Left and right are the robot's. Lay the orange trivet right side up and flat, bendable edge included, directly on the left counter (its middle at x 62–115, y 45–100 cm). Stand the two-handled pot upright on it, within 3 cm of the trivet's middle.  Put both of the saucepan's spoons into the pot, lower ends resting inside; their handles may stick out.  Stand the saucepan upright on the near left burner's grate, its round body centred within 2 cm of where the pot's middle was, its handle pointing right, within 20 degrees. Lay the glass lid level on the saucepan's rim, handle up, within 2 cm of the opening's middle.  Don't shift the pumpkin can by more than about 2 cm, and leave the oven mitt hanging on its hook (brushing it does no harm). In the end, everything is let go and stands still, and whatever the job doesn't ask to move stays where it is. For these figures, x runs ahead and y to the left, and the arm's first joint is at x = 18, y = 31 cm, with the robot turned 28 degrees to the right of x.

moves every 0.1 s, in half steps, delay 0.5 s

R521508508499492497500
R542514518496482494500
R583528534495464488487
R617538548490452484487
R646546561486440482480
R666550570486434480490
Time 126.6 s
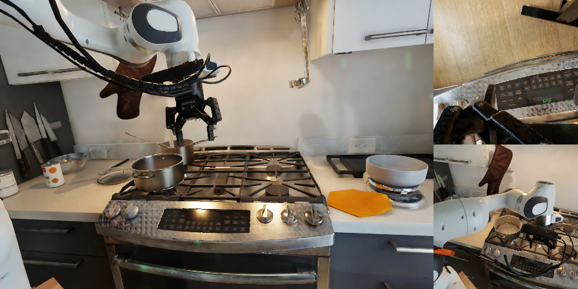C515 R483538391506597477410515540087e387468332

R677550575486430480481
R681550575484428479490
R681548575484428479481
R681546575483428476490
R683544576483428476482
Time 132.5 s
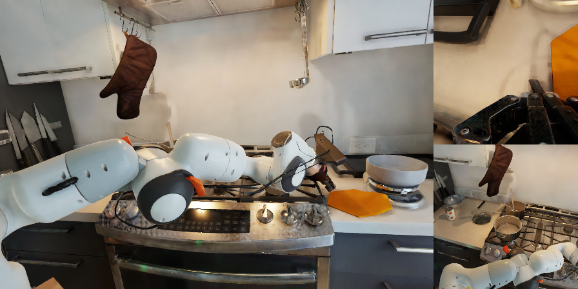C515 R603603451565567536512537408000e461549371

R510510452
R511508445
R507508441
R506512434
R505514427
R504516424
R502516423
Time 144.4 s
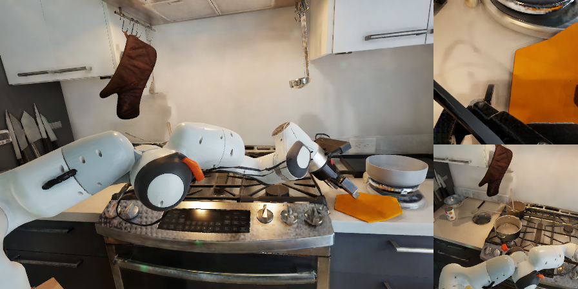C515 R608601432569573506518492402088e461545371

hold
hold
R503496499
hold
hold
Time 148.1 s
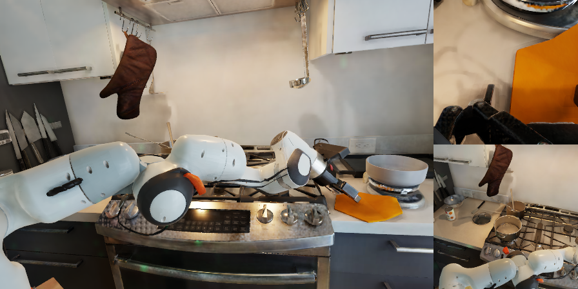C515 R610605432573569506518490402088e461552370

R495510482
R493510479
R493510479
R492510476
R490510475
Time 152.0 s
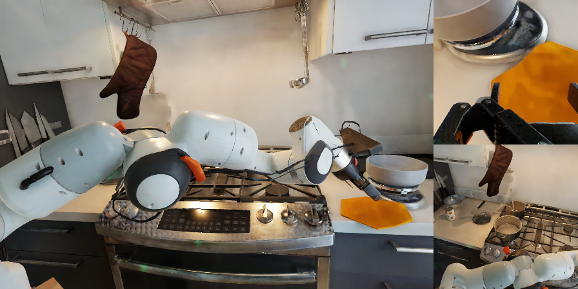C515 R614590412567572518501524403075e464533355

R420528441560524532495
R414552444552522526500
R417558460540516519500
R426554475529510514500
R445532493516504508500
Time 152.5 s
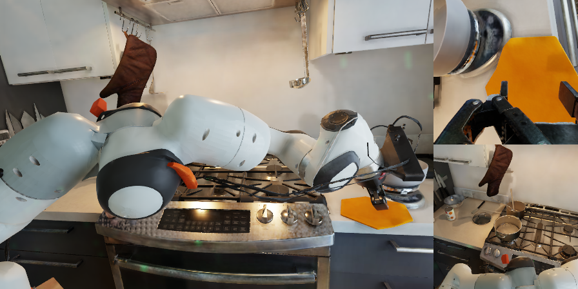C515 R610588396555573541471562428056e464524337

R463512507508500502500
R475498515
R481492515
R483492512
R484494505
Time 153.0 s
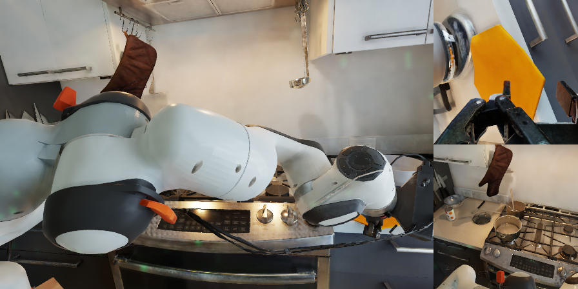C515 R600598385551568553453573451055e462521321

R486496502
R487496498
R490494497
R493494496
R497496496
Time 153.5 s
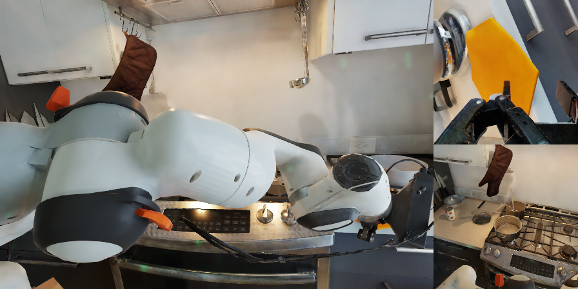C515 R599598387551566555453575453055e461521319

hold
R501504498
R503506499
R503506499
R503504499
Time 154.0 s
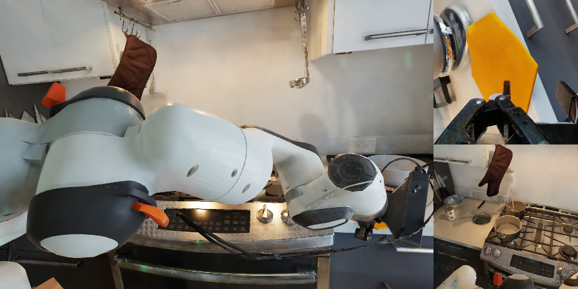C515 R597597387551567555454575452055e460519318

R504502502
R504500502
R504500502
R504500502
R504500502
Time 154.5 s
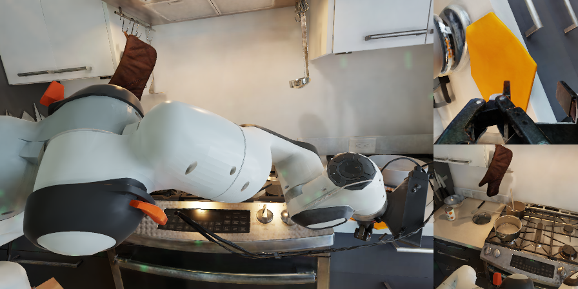C515 R596598387551567555454574452055e460519318

R504500502
R504500502
R504500502
R504500502
R504500500
R504498500
R504498500
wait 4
R515518514502496501500
R529534527502492501500
R544552542500488500500
R554562549500486500500
R550558543498488499500
R544548533499492497500
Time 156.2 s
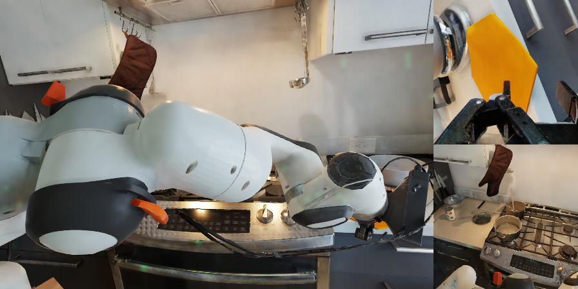C515 R597598387551567554454574451055e461521320

R533532514497494496460e517566520
R521516502497494496460e511544505
R512506493498496499460
R508500493502498501460
R502508492501498503465
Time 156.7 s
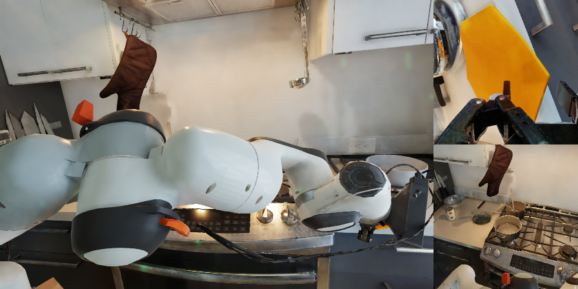C515 R603606396547567557455574450055e465530326

R496516494501496503467
R494522495498496504468
R493522496498496504468
R493522496498496504469
R493522496
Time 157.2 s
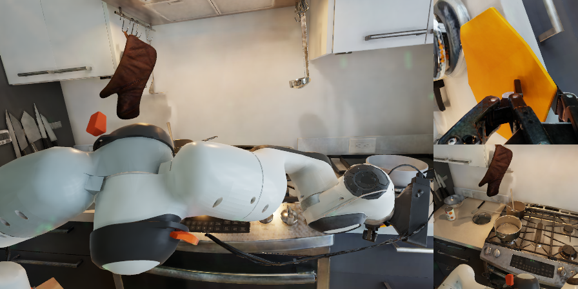C515 R607606396549566557457575449031e467535328

R493524496
R493524496
R491524496
R494500499499496502490
R495474502502496501490
R496436507503498499490
R496406513503498499470
R491376527503500499474
R486358538502502501479
R441356553495510506486
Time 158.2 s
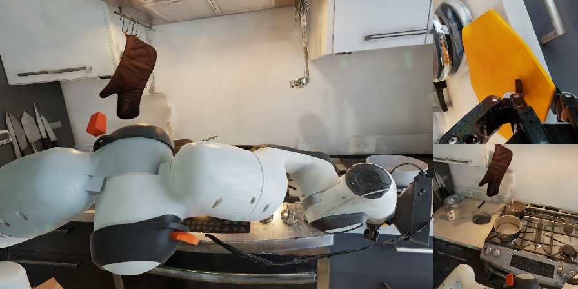C515 R608604396549565558458576450029e466534329

R399358562488518514493
R345378562481526522494
R309390553473532523494
R283412538471536523494
R269428522470538525494
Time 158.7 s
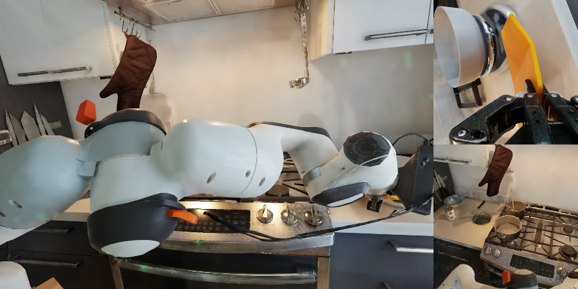C515 R610580402554560559459580456005e463523331

R264442514473538523494
R261454510474536521494
R261462514479532516494
R263468520480528513494
R267474526485524508494
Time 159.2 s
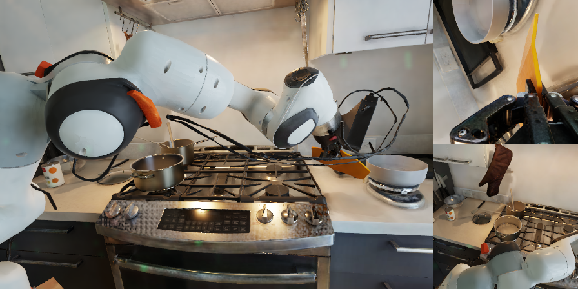C515 R583557423552572546442570457005e446496341

R269478530488520503494
R272484533490516497494
R274488534491514491494
R274494530494510486494
R277496522496508480494
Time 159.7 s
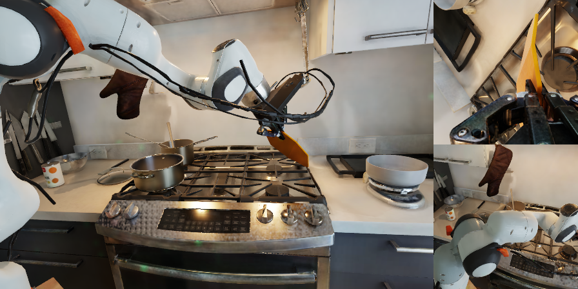C515 R543545437551580533429560464005e415475349

R279498514500504473494e295516469
R282498509504502469494e294534457
R284500501507500463494
R286500496509498460494
R290502488510496456494
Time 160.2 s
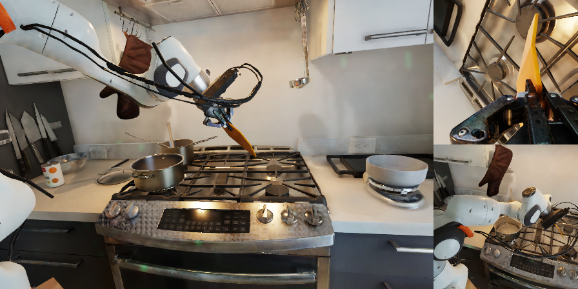C515 R502538453554578531428562468005e384470350

R295504482514494453494
R300506476515494452494
R306508474517494452494
R312510470518492455494e358660390
R316512470519490456494e385662386
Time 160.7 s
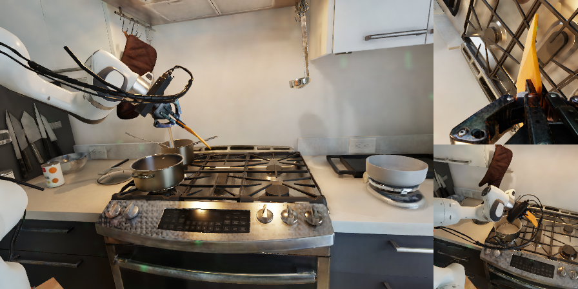C515 R457534463564566539441575472005e352477341

R319520465518488460494
R323526460515486465494
R331542453511484472494
R339556448509482478494
R370576447505484485494
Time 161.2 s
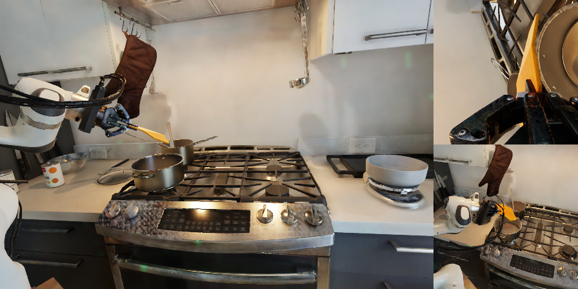C515 R412534466572544554462590477005e327497322

R401590452502486487494
R447584463498492490494
R482576473497498492494
R514552485497504492494
R531534491496506494494
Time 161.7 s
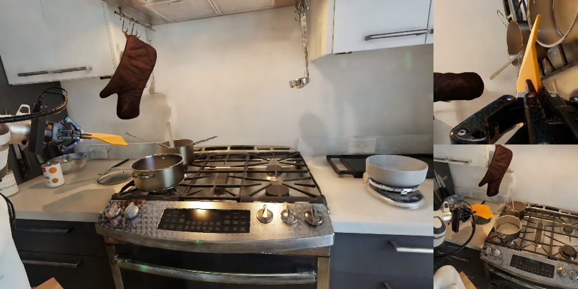C515 R370540461565529571477596481005e321516301

R540522495496508494494e492508507
R542518496496508494494
R540518495496508494494
R540518495497508492494
R535516497497506492494
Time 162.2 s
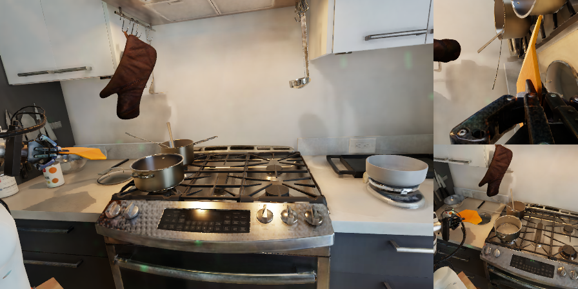C515 R356550457559528576480596480005e324522291

R525512499497504492494
R513504502498502495494
R504498502
R499494502
R495496502
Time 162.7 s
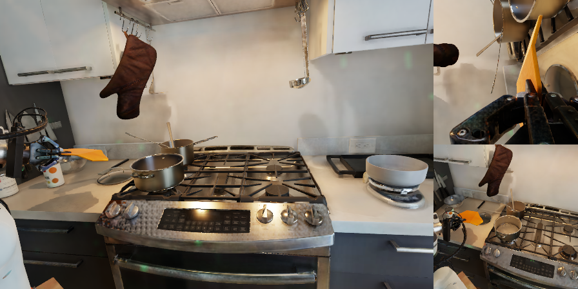C515 R360552456561528574480596480005e324522292

R495496502
R495498502
R495498502
R495498502
hold
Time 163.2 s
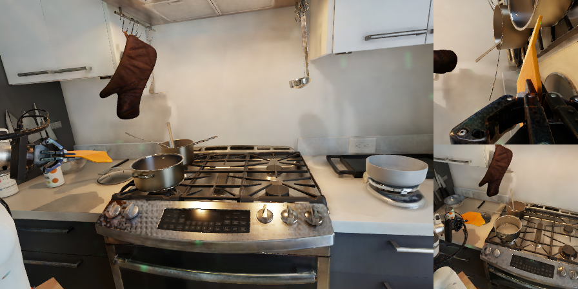C515 R362553456563527573482596480005e323523292

hold
hold
hold
hold
R495522497
R486542493499496502494
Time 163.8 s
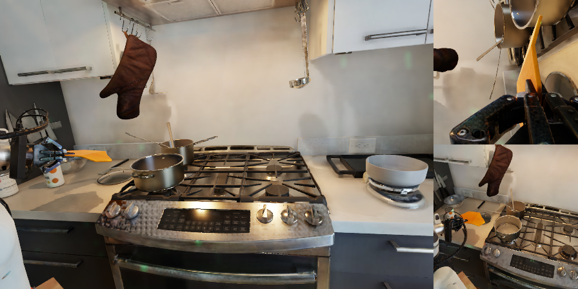C515 R361552456562527573482596480005e323524292

R472580489496494503494
R460612482497492505494
R454634480498490508494
R453644477497488510494
R465636481500490509494
R478628485500494509494
R493616492502496510494
R503604499503498508494
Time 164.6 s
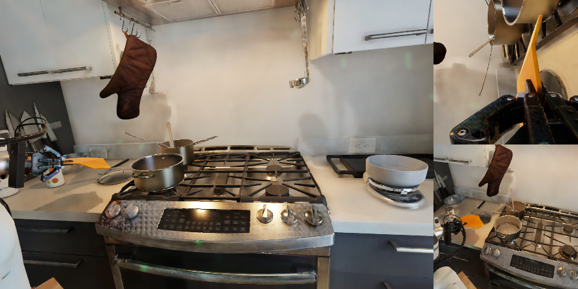C515 R357564455561528574485596477005e322526292

R505584504505500507514
R504568506505500507509
R500554509506500505514
R499548506506500505511
R499534506506500505500
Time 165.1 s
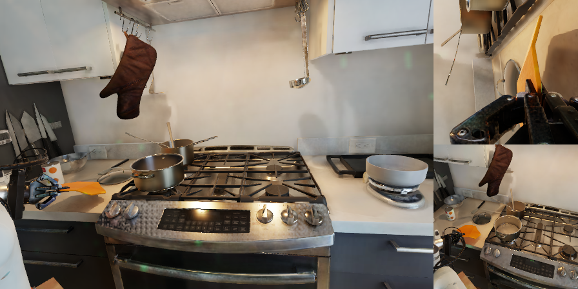C515 R351588451557531576485595473005e320531293

R499522506505498507500
R487512489504498506500
R477508471504500506500
R464508451504500506500
R457508434504500506500
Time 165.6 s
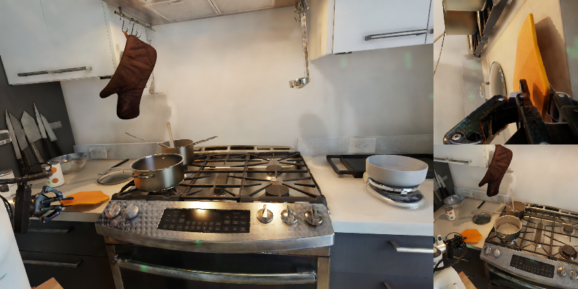C515 R352598451557530576484595474019e318535295

R462472432502510514500
R474440436501518525500
R499400453497530538500
R519380465493540550500
R572394480486548560500
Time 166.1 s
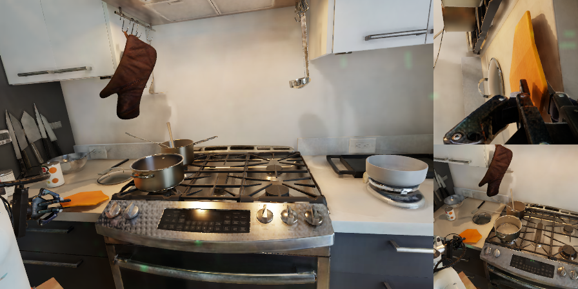C515 R348598449556529577485596475019e320535292

R612418490483552567500e540350546
R644446497483554572500
R662466501484556573500
R666476506484556573500
R665476509486554573500
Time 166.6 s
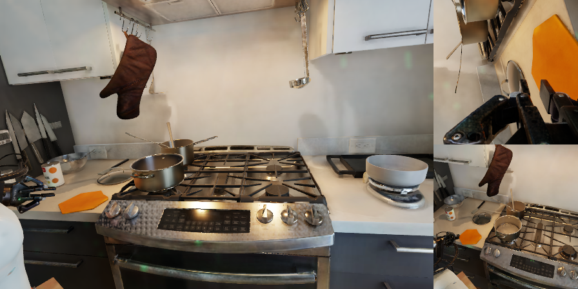C515 R347576443562536570464592485019e328525286

R660476514488554574500
R654478518488554574500
R651486523489554577506
R651494529490556580506e595370651
R651510534491556582510
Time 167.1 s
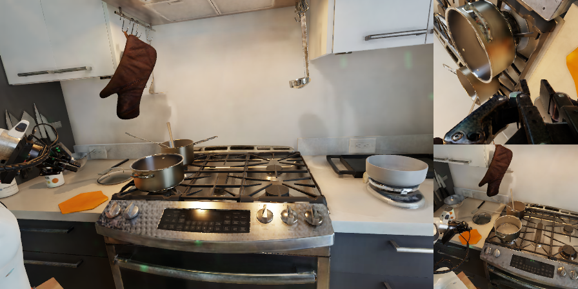C515 R378559445562564546428569502019e333504297

R651524538493556583505
R651538543493556583511
R651546547493556583507
R634546550494554580511
R619544552497550574505
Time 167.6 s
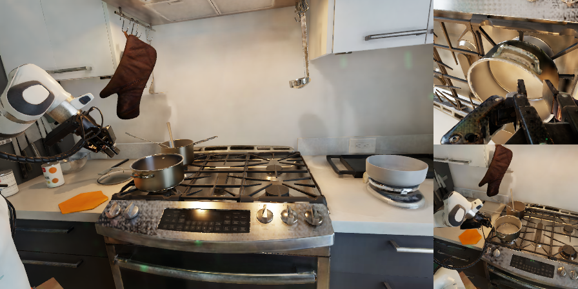C515 R413552446543587525412534532026e342485318

R583536549497540561506
R553528546499532548500
R514516540499520533500
R486508533498510521500
R470504525497506514500
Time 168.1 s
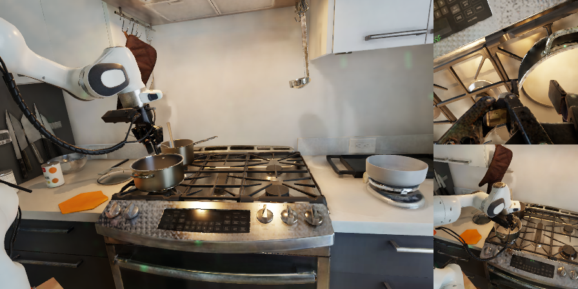C515 R446556448508599513422498562043e368471342

R465502516499504511500
R464504514497502510500
R465508512498502508500
R472508511498502508500
R482506509
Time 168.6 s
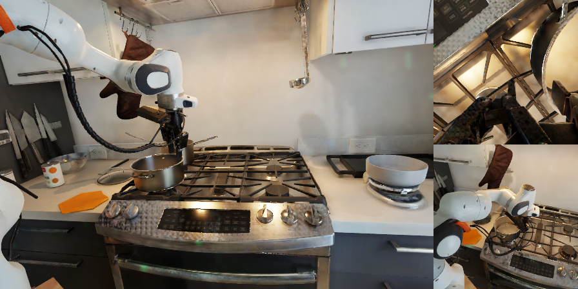C515 R457559452492599513432485571045e388469350

R492504503
R499502502
hold
hold
hold
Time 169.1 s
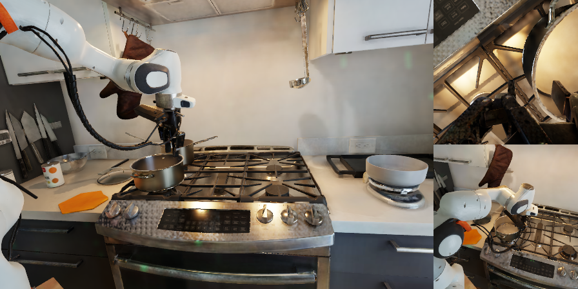C515 R452560454489599512433483572045e389469351

hold
hold
hold
hold
hold
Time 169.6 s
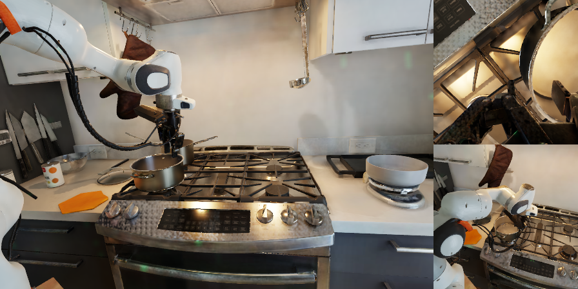C515 R452560454488598513433482573045e390470352

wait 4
R497522505
R492544512
R488572521
R486594529
R489598528
R494592522501500494500
R499578515502500492500
R501568512502500492500
R503546508502500492460
R504530506502500492460
R505518507500500491460
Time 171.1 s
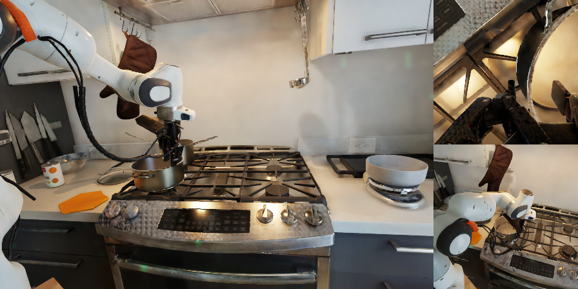C515 R449572457485598512434481573045e394470354

R506512505500498491467
R505512504502498492477
R505512504502498492487
R504512502501498494489
R502512501501498494489
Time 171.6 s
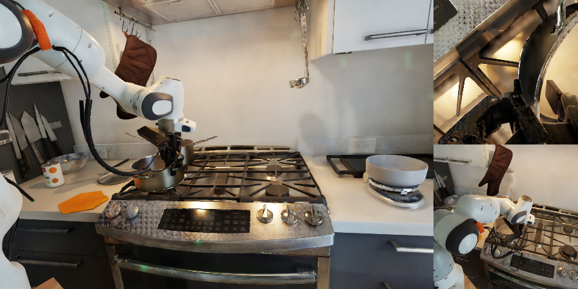C515 R449579458485598512434480573022e398471355

R501488498501498494490
R498466495
R458456482501504494490
R418446467502510496490
R372448453502518496490
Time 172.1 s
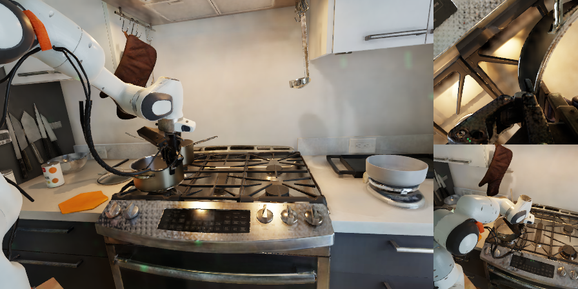C515 R449580459486598512434481573010e397471355

R341450442502522496490
R331450440504524495490
R332448438505526494490
R337452442507528495490
R341454447508530493490e345542375
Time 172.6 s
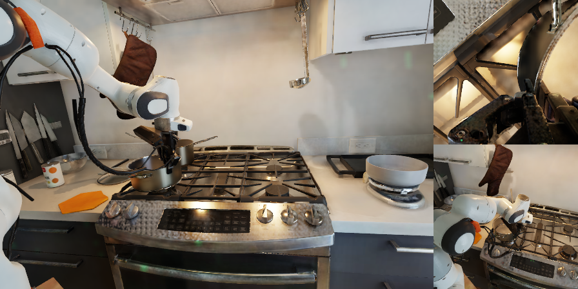C515 R442578457486598512436482575009e390470352

R343460457510530494490e364550373
R343462466511530496490
R341466475512530497490
R342468483512530499490
R350470489512528499490
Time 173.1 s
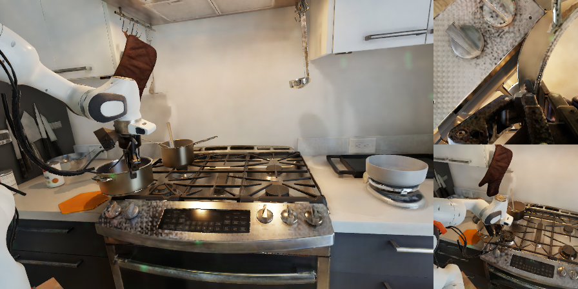C515 R410577447488599512447484583009e366471339

R357470492512526499490
R387468498512522499490
R411466503513518502490
R450464511513514502490
R475464515512510503490
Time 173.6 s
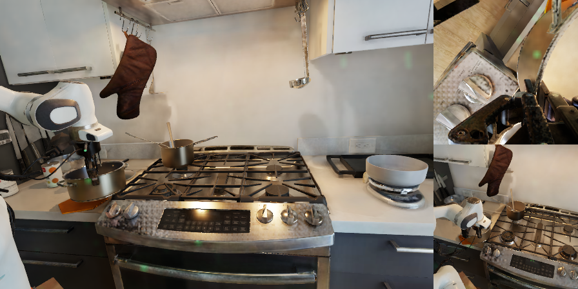C515 R379578441492599514462484591009e350478322

R491464518510506503490
R495464520509504504490
R492464521509502504490
R492462521509502504490
R495464520510502503490
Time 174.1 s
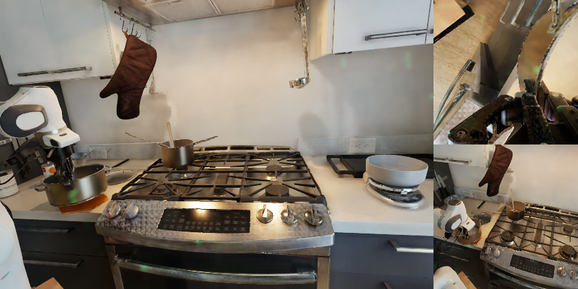C515 R363578438496599516470484594009e344484313

R497468516508500502490
R497480512
R497490505
R500500500
R503504499
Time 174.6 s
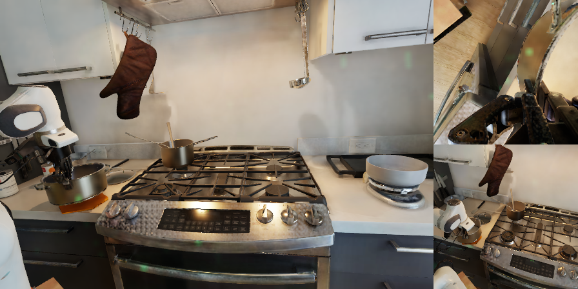C515 R362577439495598518472481594009e343485311

R503506499
R502504501
R500504500
R497504501
R497504501
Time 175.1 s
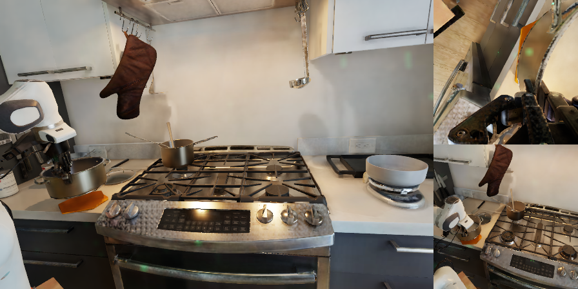C515 R362573440495598520472479594009e342487310

R497522501
R499540502
R500562500
R505578503
R507576504
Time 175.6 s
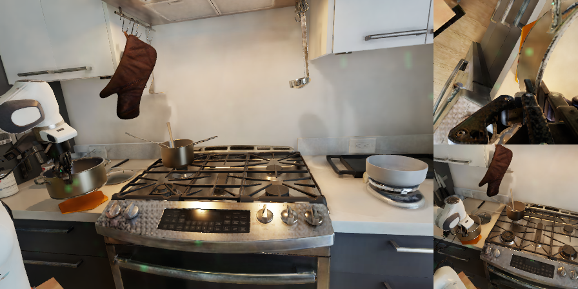C515 R362573440495598520471479594009e342486311

R509570504
R508554506
R507544508
R505530507
R505518507
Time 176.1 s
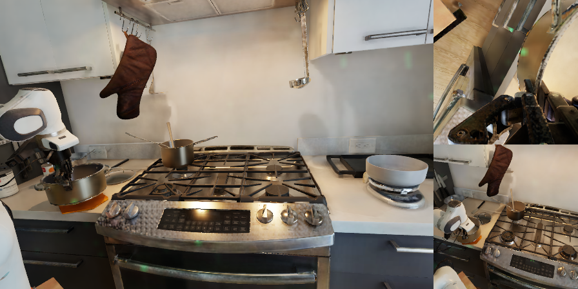C515 R361582439493598519471480594009e343485314

R505514504504502497532
R505516504504500497532
R505516503502500496531
R505522494498500495522
R503526486495500496512
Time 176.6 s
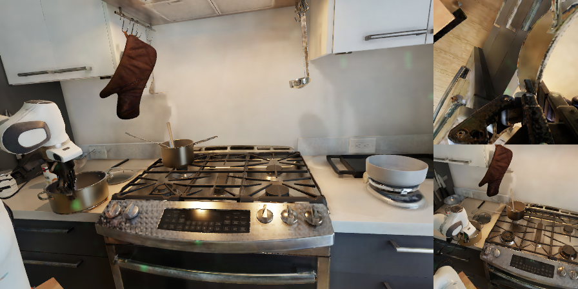C515 R362589440493598519472480594009e344483317

R503526484
R505498480
R509470478
R511426477
R513390469
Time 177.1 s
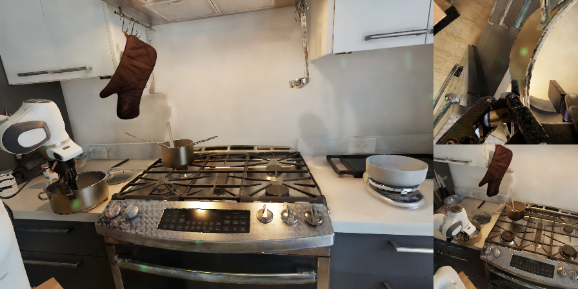C515 R362588442493597522472477593042e344483317

R536374491497496496500
R559372516496494494500
R590400548493490492500
R614428576488488492500
R629450596487484494500
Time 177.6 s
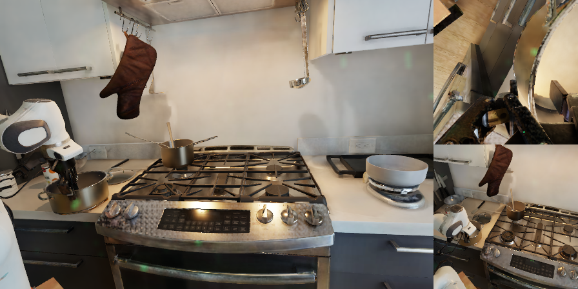C515 R364584441494598521471478593041e344483317

R631460609484484497500
R629466619486482497500
R624466625487480498500
R624470630490480497500
R623472631491480496500
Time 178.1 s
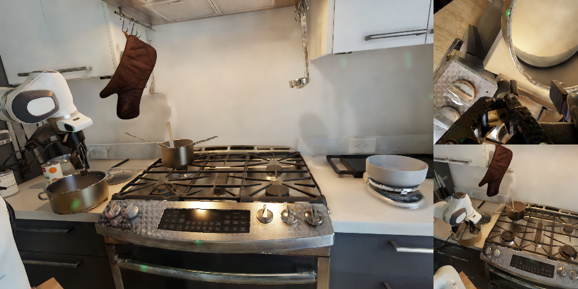C515 R381566450501598522465480592041e346481322

R624478634493480496500
R625482637495482497500
R625486639496486500500
R627494640496488503500
R630504635495490506500e727602618
